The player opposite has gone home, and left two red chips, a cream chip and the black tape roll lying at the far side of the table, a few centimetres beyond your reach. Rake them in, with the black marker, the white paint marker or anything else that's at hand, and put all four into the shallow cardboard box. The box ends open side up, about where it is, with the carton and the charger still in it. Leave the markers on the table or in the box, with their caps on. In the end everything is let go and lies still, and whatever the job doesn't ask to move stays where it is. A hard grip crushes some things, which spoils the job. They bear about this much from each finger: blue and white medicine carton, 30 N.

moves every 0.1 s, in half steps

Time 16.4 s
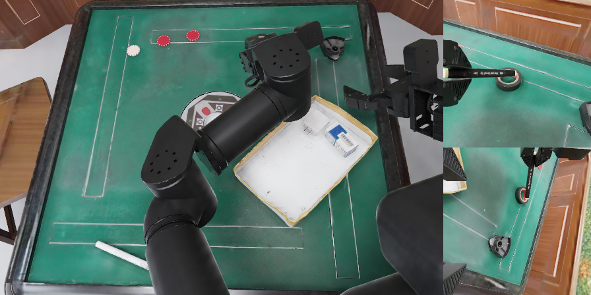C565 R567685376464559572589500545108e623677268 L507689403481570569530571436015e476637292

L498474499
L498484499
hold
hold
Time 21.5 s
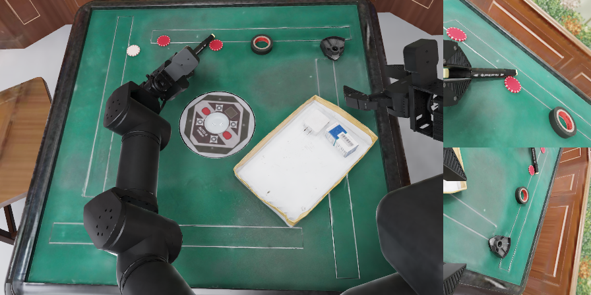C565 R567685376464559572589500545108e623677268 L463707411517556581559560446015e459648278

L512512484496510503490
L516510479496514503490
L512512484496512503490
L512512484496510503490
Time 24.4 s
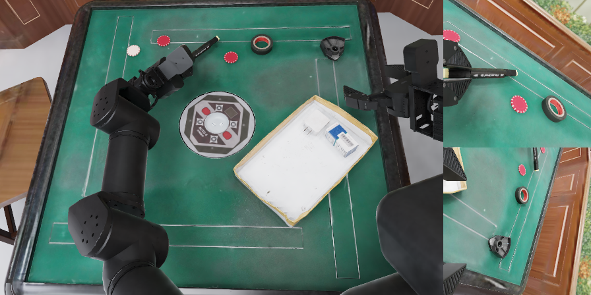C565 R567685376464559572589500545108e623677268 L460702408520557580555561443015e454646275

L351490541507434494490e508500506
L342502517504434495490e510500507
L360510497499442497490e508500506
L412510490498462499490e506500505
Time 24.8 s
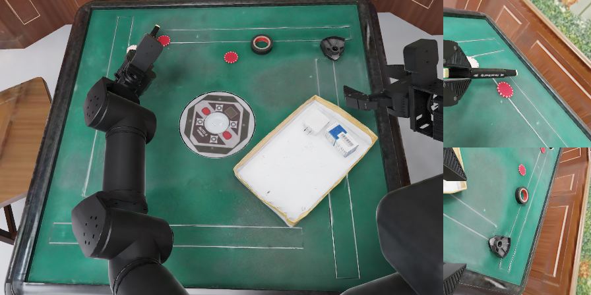C565 R567685376464559572589500545108e623677268 L432702412487556582574560471015e455646276

L469506495500486500490e504500502
hold
hold
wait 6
L502512501
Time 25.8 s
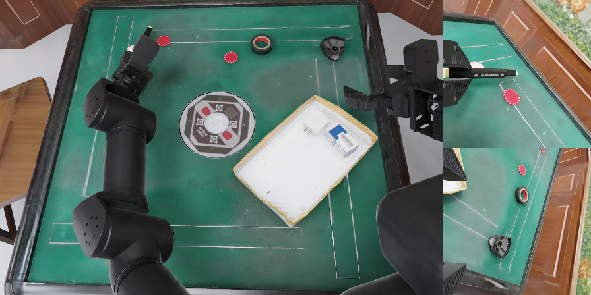C565 R567685376464559572589500545108e623677268 L428703411482555581576560475015e456646277

L503524499
L501532498497502501490
L499528497
L504518497
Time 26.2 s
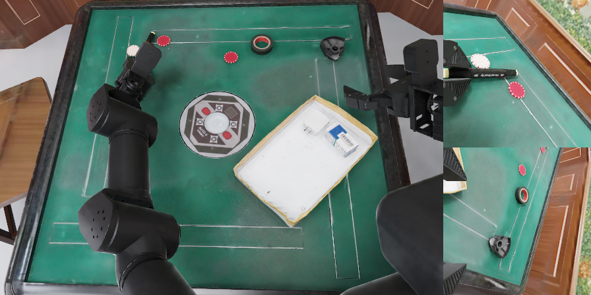C565 R567685376464559572589500545108e623677268 L429708411483556581575560474015e458646278

L508512497
L520510494499506502490
L530510492497514501490
L528510491497514501490
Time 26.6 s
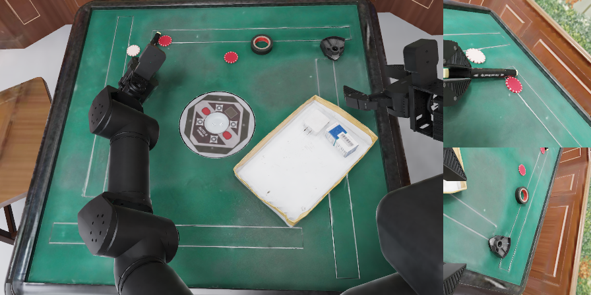C565 R567685376464559572589500545108e623677268 L432708410487555582573561471015e457647277

L527508490497516501490
L530510488496518500490
L518510491497510501490
L519510491497512501490
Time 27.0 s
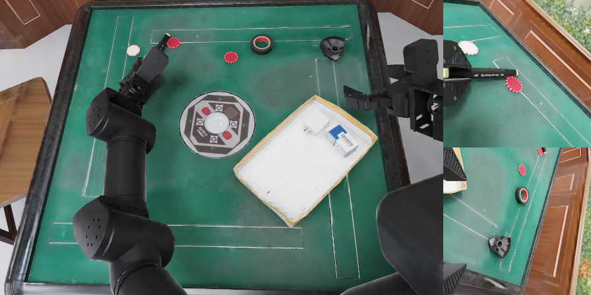C565 R567685376464559572589500545108e623677268 L436708409494556583571561464015e455648275

L527510489497516501490
L514508489496510503490
L517510488495512502490
L526510486496516500490
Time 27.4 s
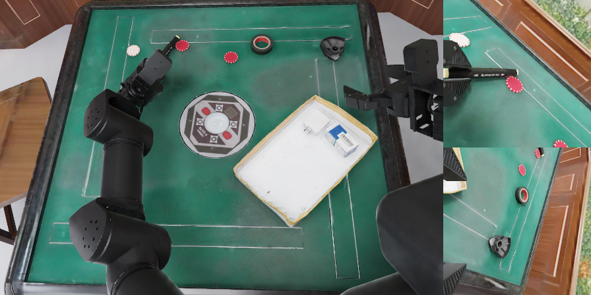C565 R567685376464559572589500545108e623677268 L441708408502556583566561456015e454648274

L525510483497518501490
L517510488497512501490
L516510485497512501490
L521508483495514502490
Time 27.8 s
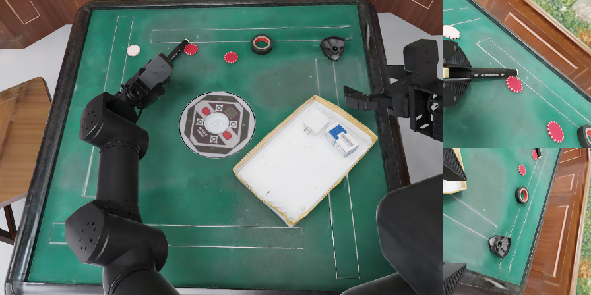C565 R567685376464559572589500545108e623677268 L445708406510556582561561450015e453648273

L513510486495510502490
L518510486497510501490
L519512482497514501490
L517512483496512503490
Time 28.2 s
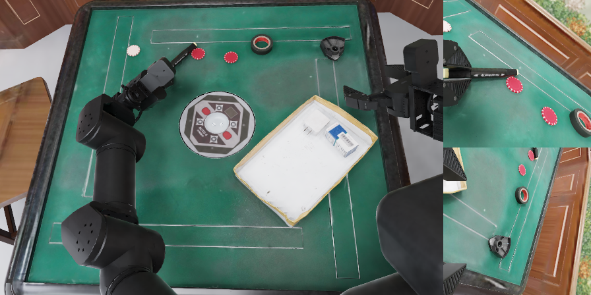C565 R567685376464559572589500545108e623677268 L449708404516557581557562445015e452647273

L511510485496510503490
L514510484495510502490
L514512484495510502490
L511512485496510503490
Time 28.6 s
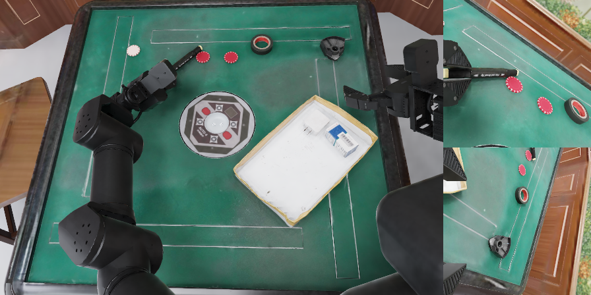C565 R567685376464559572589500545108e623677268 L452707402521557579552562441015e451647272

L504500491497506501490
L496488494
L494478499
L496470503
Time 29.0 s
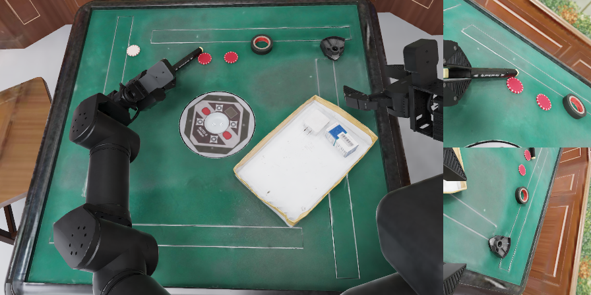C565 R567685376464559572589500545108e623677268 L452705401522559578551561439015e450647271

L500474504
L498484504
L498494504
L496496503
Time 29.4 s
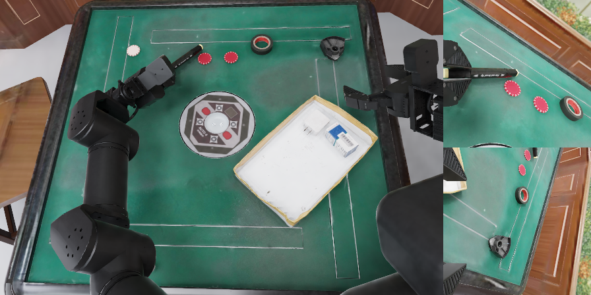C565 R567685376464559572589500545108e623677268 L451704401522559578551561439015e449646271

L499494502
L501494503
L499496502
hold
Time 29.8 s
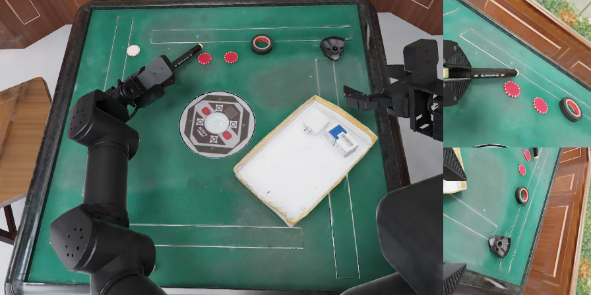C565 R567685376464559572589500545108e623677268 L451703401523559578551561439015e449646271

hold
hold
L481496507500492500490e500500500
L433494522503472499490e502500501
L375490528506448501490e503498504
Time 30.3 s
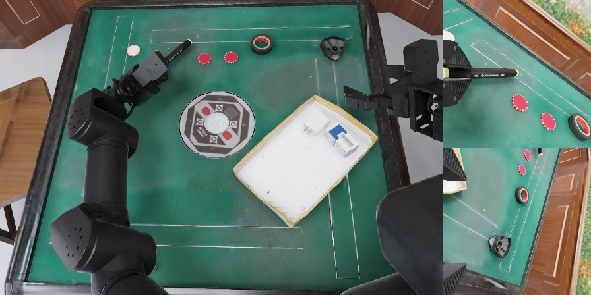C565 R567685376464559572589500545108e623677268 L442702404511557581559562448015e449646272

L335494518504434500490e503498504
L330500496502434501490e504498506
L353508480499444502490e504498506
L404504479499464502490e501498503
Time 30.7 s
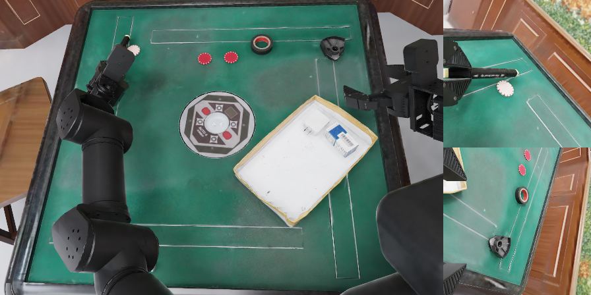C565 R567685376464559572589500545108e623677268 L411702403477557579574563477015e450645272

L463502489500484500490e500500500
L494500499
hold
hold
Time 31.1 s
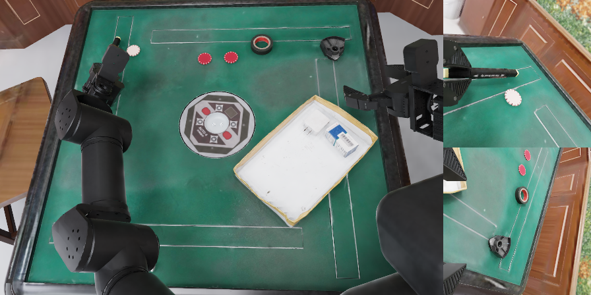C565 R567685376464559572589500545108e623677268 L408702403473557578576563481015e450645273

hold
hold
L501512498
L502524496
L503534495501502498490
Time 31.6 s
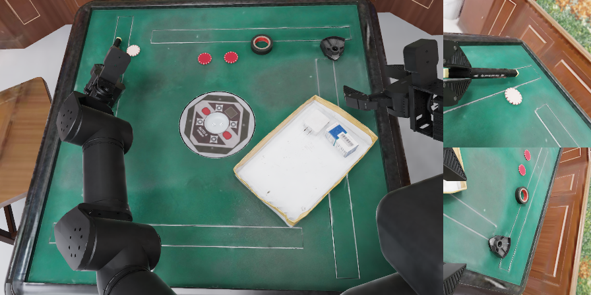C565 R567685376464559572589500545108e623677268 L408704403473556579575563481015e451645273

L503536495
L503528493
L509516495
L519512493498506499490
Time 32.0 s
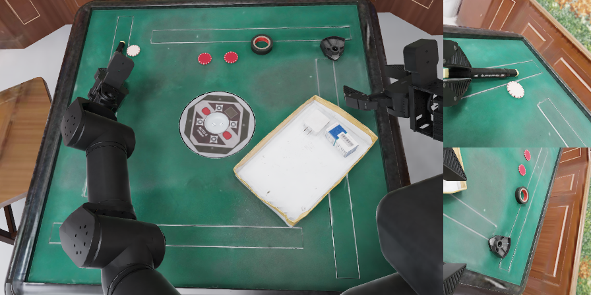C565 R567685376464559572589500545108e623677268 L410708403475555579575563480015e452646274

L526512492497512501490
L526510492497514501490
L528510491496516500490
L527512489496518500490
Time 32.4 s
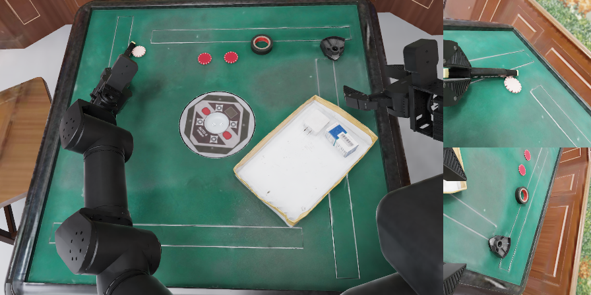C565 R567685376464559572589500545108e623677268 L415707402482556581573563474015e450647272

L530512488496518500490
L518512489497510501490
L518512489497512501490
L526512488497518501490
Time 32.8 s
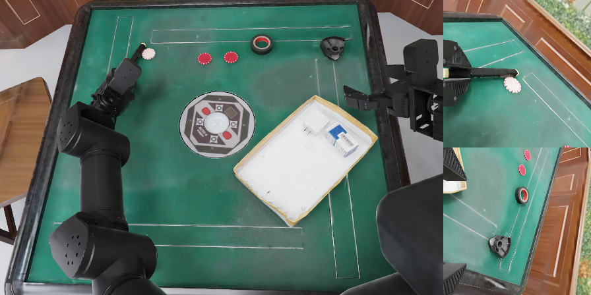C565 R567685376464559572589500545108e623677268 L420707401490556582570563466015e449647270

L525512485495520502490
L524512482495518502490
L515512487496510500490
L516514485497510501490
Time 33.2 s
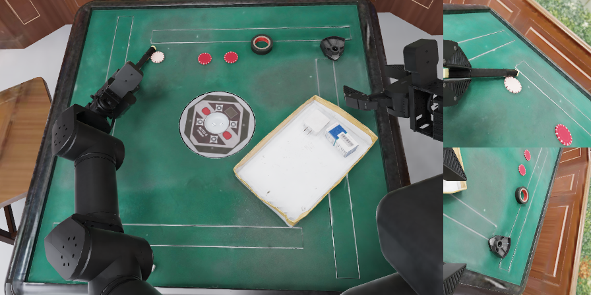C565 R567685376464559572589500545108e623677268 L424707400499557582565563458015e448647269

L521514483497514501490
L523514480495516502490
L517514483495512502490
L517514483496510503490
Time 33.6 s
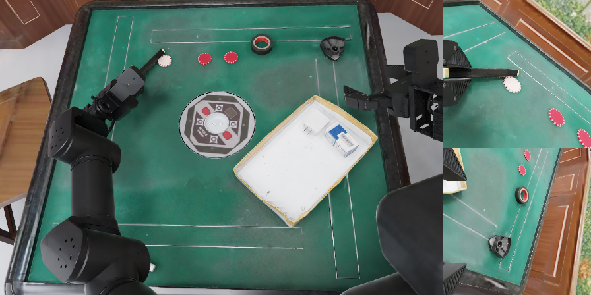C565 R567685376464559572589500545108e623677268 L428707398506557582561563452015e447647268

L517514483496508500490
L515514483496508500490
L515514483497508501490
L509514486497506501490
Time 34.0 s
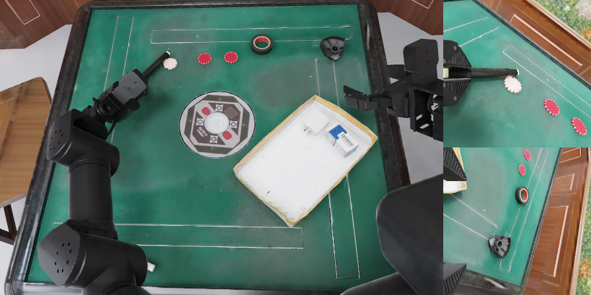C565 R567685376464559572589500545108e623677268 L431707396511557581558563448015e445647266

L502502492
L498490495
L497480496
L496474500
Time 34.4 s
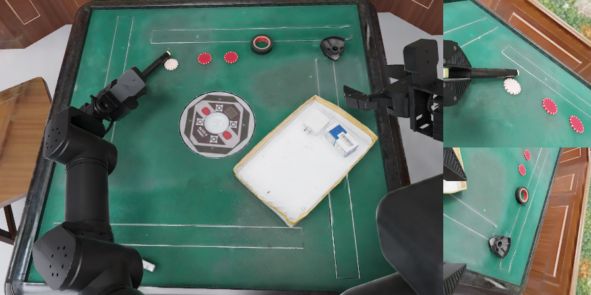C565 R567685376464559572589500545108e623677268 L431705395511559580557562446015e444646265

L497482501
L497490501
L498496499
hold
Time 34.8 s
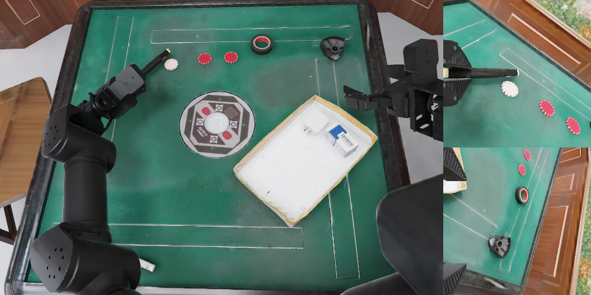C565 R567685376464559572589500545108e623677268 L431703396511559580557563446015e443646265

hold
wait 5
L501496507502496496490e502502501
L502480523509486491490e506506501
L505460542518474480490e511512501
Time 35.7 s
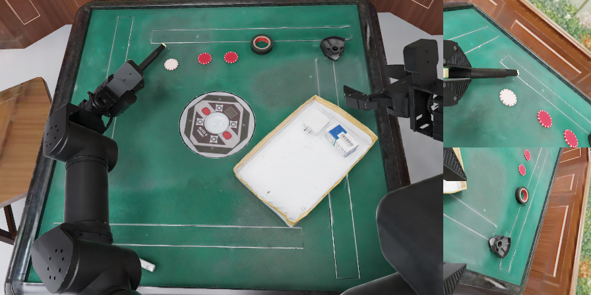C565 R567685376464559572589500545108e623677268 L430700399508554584564561454015e444647265

L505450551522466468490e516518503
L498452547522456462490e522524504
L489460537519448458490e524528500
L492480518511446452490e527530499
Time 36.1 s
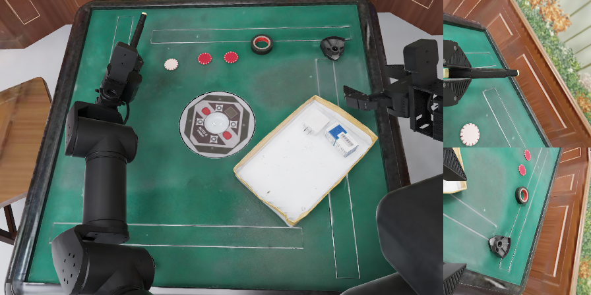C565 R567685376464559572589500545108e623677268 L428692407494543590587547484015e447651265

L496502500503448451490e529530498
L506522483497450454490e530530496
L519538469489456457490e531530495
L533546458485466462490e529528496
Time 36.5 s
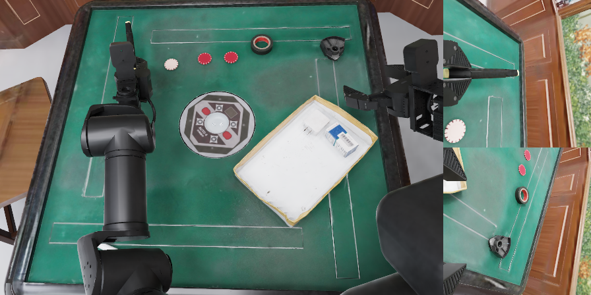C565 R567685376464559572589500545108e623677268 L429696404476550583597516518015e453657265

L536542455482474467490e525524494
L538536456482482476490e522520495
L533522467488488483490e518516495
L523512480493494490490e511510496
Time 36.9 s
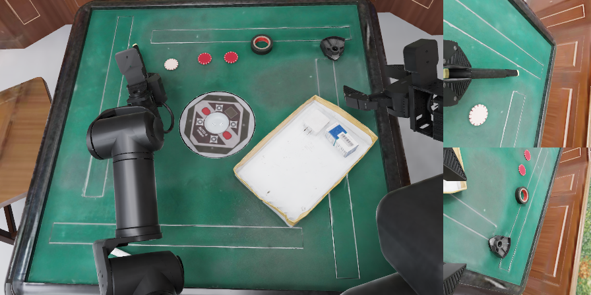C565 R567685376464559572589500545108e623677268 L436704395476565572595501531015e458661263

L508506493e503504499
hold
hold
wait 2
L500512500
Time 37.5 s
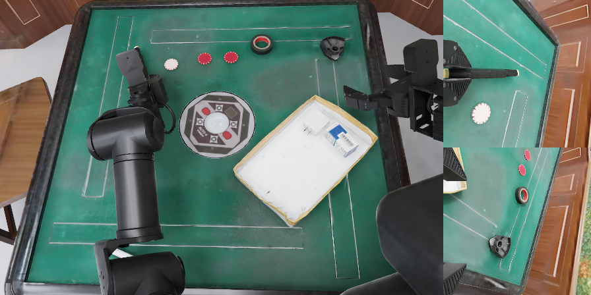C565 R567685376464559572589500545108e623677268 L437705394476565572595500532015e458661263

L500524500
L503530499
L505524498
L504514500
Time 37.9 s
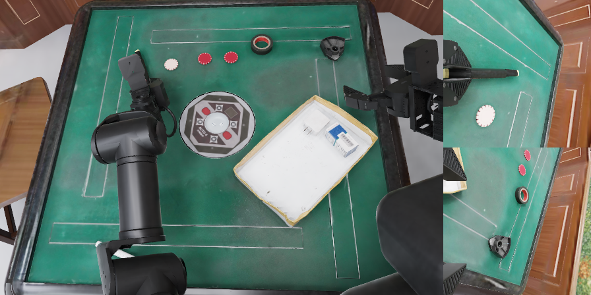C565 R567685376464559572589500545108e623677268 L436709394476565572595500532015e458662263

L503508499500500500520
L503504499500500500520
L503502499498500499517
L502500501500500500507
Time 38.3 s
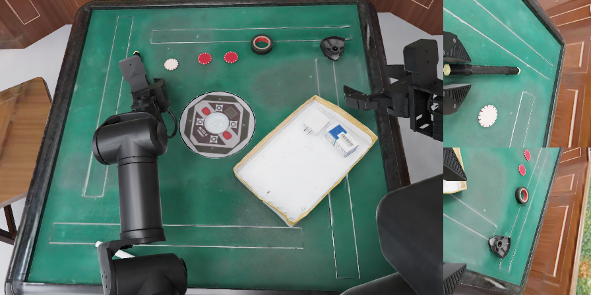C565 R567685376464559572589500545108e623677268 L437710394476565572595500532032e459662263

hold
hold
hold
hold
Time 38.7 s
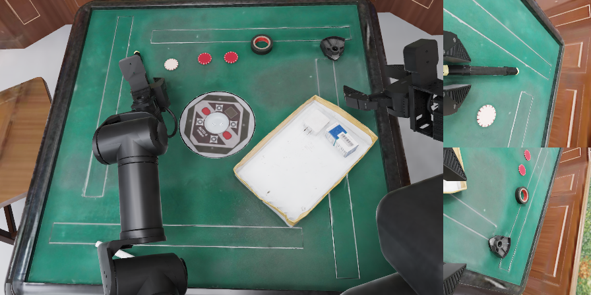C565 R567685376464559572589500545108e623677268 L437709394476565572595500532033e459662263

L501490498500500500528
L501478498500500500528
L497468501500500500522
L495466502500500500508
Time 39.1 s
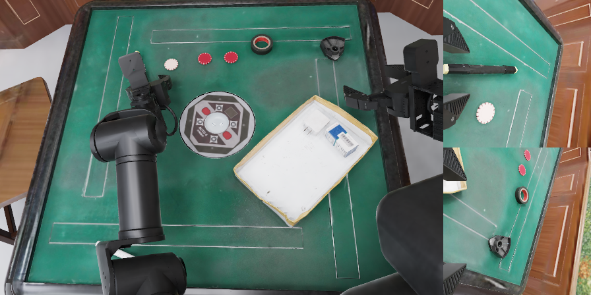C565 R567685376464559572589500545108e623677268 L438706394476566571595500532060e458662263

L494462504
L495464502
L496464503
L496468503
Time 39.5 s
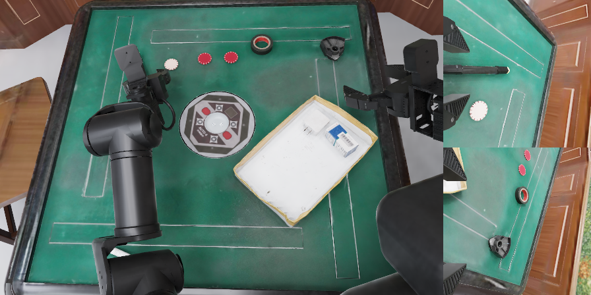C565 R567685376464559572589500545108e623677268 L437700394476566571595500532061e457661264

L496480503
L495492502
L496496500
L496496500
L497496501
L497496501
L497496501
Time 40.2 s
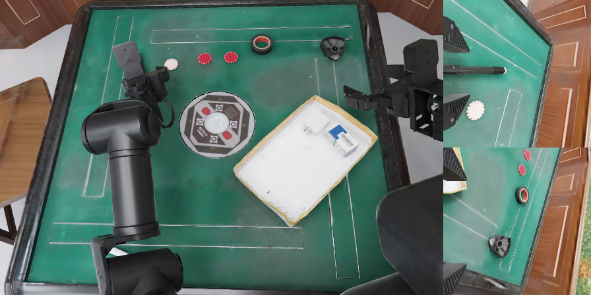C565 R567685376464559572589500545108e623677268 L437698394476566572595500532061e457660264

hold
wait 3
L510504507e502496505
L535512525500506496500e504488520
L562524547498512495500e509474537
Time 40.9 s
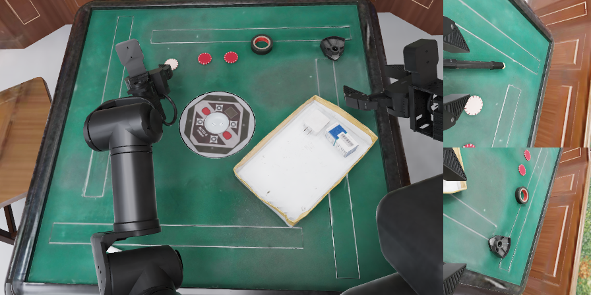C565 R567685376464559572589500545108e623677268 L441699397479566572595498530061e458658267

L578528561496514494500e513462552
L574530563495514496500e514452560
L551524557497510501500e515446558
L519518549497506505500e515446553
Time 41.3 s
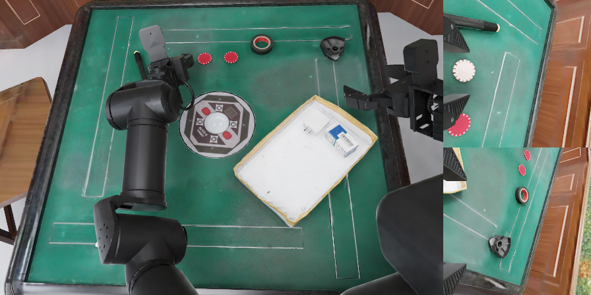C565 R567685376464559572589500545108e623677268 L453704409486567573597495522061e460649277

L495510540498502508500e516448547
L479498530500500509500e513458535
L479498517499500506500e508474521
L490500507e505488509
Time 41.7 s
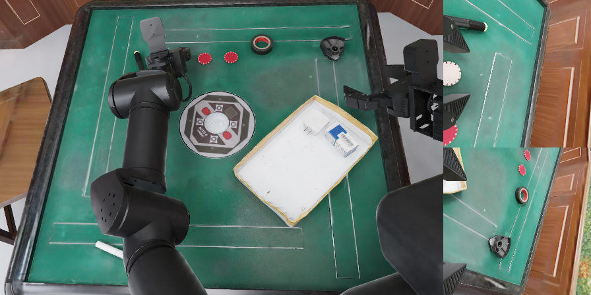C565 R567685376464559572589500545108e623677268 L450704415484567573597499522061e462642283

hold
L504502500
L504502500
L504502500
L503502499
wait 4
L501514498
